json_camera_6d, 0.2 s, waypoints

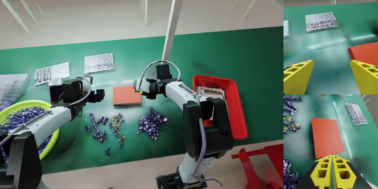R 0 -20 721, -64 8 77, 9 -98 18, 0. L -268 -20 726, 10 -33 94, 99 5 -9, 87. Camera 705, 0 -52 -86
{"right": {"position": [0.000, -0.020, 0.721], "rotation": [-0.765, -0.186, -0.617, 0.091, -0.979, 0.182], "gripper": 0.000}, "left": {"position": [-0.268, -0.020, 0.726], "rotation": [0.019, -0.942, -0.336, 0.994, 0.053, -0.092], "gripper": 0.087}}

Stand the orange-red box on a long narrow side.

{"right": {"position": [0.005, -0.017, 0.729], "rotation": [-0.751, -0.118, -0.650, -0.001, -0.984, 0.180], "gripper": 0.000}, "left": {"position": [-0.261, -0.022, 0.743], "rotation": [0.006, -0.940, -0.340, 0.995, 0.041, -0.093], "gripper": 0.094}}
